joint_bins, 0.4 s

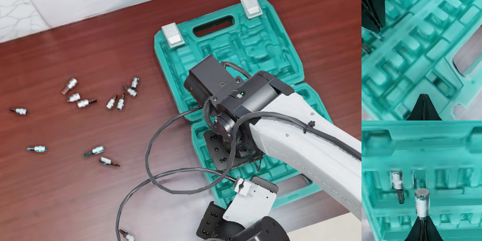R joints 22 95 61 -60 1 19, 247 -131 61, -4 -3 -100, 6 -100 3, 3. L joints -73 95 42 -1 -19 -24, 164 -113 41, 48 -44 -76, -68 -74 0, 0. Camera 142 -6 769, 26 -7 -96, -29 -96 -1

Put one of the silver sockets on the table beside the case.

128 129 128 128 128 128 0 128 128 128 128 128 128 0
